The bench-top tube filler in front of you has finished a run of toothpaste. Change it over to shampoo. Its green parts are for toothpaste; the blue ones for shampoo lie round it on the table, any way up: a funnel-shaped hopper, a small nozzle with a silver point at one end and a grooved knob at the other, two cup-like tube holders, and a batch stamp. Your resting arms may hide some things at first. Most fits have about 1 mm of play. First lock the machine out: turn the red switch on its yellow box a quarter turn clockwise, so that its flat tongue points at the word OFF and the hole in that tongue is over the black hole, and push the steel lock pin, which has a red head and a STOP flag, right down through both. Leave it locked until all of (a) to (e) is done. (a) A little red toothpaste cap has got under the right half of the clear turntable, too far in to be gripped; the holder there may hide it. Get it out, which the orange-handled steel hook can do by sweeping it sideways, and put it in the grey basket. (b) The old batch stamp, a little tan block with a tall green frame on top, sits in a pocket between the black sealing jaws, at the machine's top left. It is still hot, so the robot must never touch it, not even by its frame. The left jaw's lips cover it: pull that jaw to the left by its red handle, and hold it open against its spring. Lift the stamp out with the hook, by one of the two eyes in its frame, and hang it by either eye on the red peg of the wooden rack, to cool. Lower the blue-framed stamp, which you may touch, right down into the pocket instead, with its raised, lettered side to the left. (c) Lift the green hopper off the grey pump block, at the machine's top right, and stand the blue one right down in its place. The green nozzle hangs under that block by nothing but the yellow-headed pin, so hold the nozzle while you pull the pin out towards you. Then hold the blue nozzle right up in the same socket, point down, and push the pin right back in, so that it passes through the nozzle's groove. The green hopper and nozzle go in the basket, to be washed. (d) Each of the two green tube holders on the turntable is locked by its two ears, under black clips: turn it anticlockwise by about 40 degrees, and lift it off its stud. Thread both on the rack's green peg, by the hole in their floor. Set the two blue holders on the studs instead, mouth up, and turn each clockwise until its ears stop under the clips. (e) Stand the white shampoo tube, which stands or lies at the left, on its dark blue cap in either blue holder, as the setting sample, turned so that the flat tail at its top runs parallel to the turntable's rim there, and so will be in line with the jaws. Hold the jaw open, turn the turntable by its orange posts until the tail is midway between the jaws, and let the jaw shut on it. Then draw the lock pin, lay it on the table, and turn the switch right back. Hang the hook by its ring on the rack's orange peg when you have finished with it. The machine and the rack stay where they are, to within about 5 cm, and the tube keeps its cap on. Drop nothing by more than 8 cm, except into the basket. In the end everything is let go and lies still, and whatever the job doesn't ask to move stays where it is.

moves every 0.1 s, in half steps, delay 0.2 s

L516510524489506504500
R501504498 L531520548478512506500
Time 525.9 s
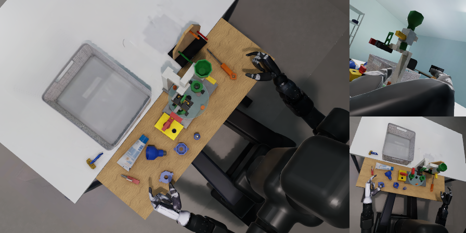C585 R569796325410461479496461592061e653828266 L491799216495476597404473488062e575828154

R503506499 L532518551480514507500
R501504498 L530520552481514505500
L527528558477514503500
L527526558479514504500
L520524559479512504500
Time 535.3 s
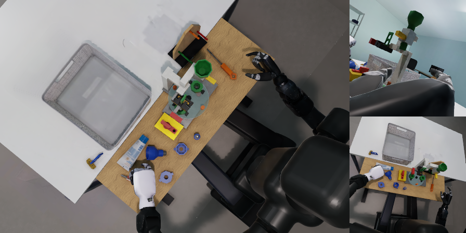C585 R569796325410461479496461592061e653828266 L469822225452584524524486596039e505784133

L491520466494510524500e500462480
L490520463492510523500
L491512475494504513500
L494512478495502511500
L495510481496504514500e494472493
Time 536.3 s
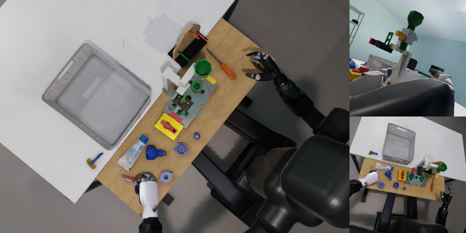C585 R569796325410461479496461592061e653828266 L468830217437572528537497593039e506776128

L496504489
L495500491
L494498493
L494498493
L494498493
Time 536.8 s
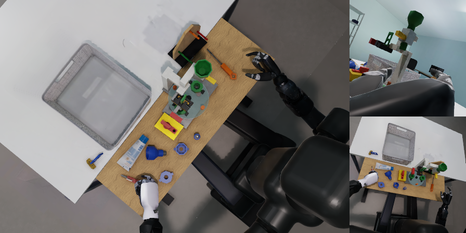C585 R569796325410461479496461592061e653828266 L468831216435571528538499592039e506776128

L496496494
L497498497
hold
hold
hold
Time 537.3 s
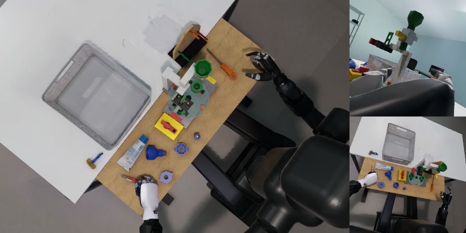C585 R569796325410461479496461592061e653828266 L468831215434570527538500592039e506777128

L489510504
L480524511
L477532514503502499500
L481536518
L489526510
L501510509
L502502505e493494506
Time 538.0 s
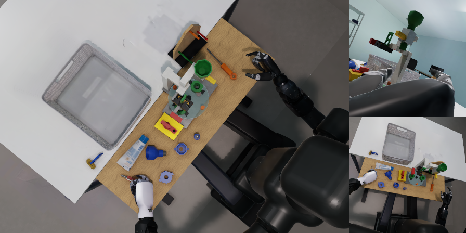C585 R569796325410461479496461592061e653828266 L462837216434570527538500593039e505780131

L503502503501500498462e492492503
L503502503498500499462
L502502501498500499490
L500502500498500499490
L502502501500500500490
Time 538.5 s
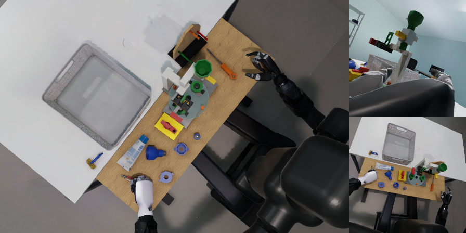C585 R569796325410461479496461592061e653828266 L462837217434570528538500592014e504780132

L500484500
L499468497
L496456498
L494454499
L495468502
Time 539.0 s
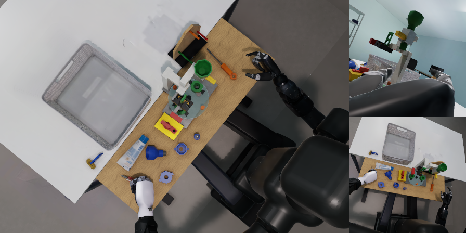C585 R569796325410461479496461592061e653828266 L463834217435571527538500592015e504778131

L495484502
L497494501
L497496501
L497496501
L499496502
L497496501
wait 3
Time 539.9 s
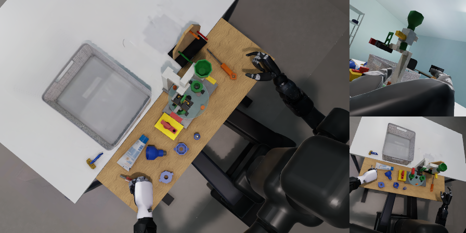C585 R569796325410461479496461592061e653828266 L462830217434570527538500592015e503775131

hold
L506484516506506485490
L515468530510510472490
L512454538512512468490
L513448540513512469490
L508448536512510468490e468464528
L512450533510508467490e468460530
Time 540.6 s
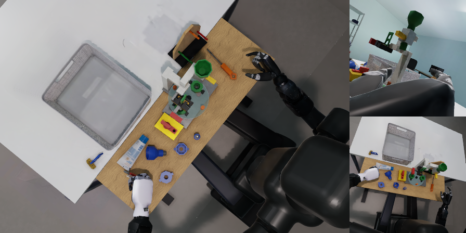C585 R569796325410461479496461592061e653828266 L466823223455581537543483589015e499772134

L510450526506506470490
L509446525509504469490
L509448524507504468490
L508450521507502468490
L512446523506500470490
